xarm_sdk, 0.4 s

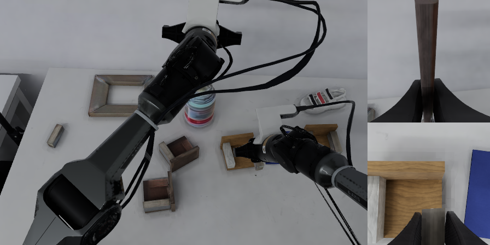R 395 -117 68, 49 11 -87, 19 -98 -1, 16. L 526 27 320, 88 -6 -46, -7 -100 0, 7. Camera -5 38 762, 56 3 -83, 6 -100 0
right.set_servo_cartesian([395.4, -116.7, 67.9, -179.0, -29.8, 10.7])
right.set_gripper_position(156)
left.set_servo_cartesian([525.9, 27.0, 320.4, -179.9, -62.4, -4.1])
left.set_gripper_position(67)

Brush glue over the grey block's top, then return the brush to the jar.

right.set_servo_cartesian([392.2, -120.6, 81.2, -179.4, -30.3, 10.5])
right.set_gripper_position(0)
left.set_servo_cartesian([524.8, 29.9, 324.6, -178.4, -62.8, -4.8])
left.set_gripper_position(3)
